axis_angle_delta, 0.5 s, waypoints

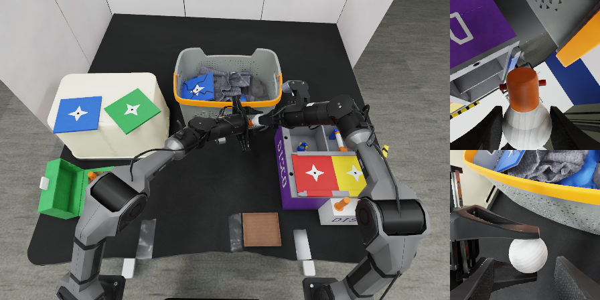R 457 -144 243, 39 65 -65, 48 -74 -46, 49. L 469 -122 216, 46 -80 -38, 81 20 55, 37. Camera -4 -7 857, 50 -2 -87, 1 -100 2

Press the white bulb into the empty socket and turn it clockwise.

right position: 0.3 0.2 -0.8; rotation: 0.34 0.79 0.52 0.4; gripper: 5.0
left position: 0.2 0.2 -0.4; rotation: 0.66 0.59 0.46 0.8; gripper: 2.6
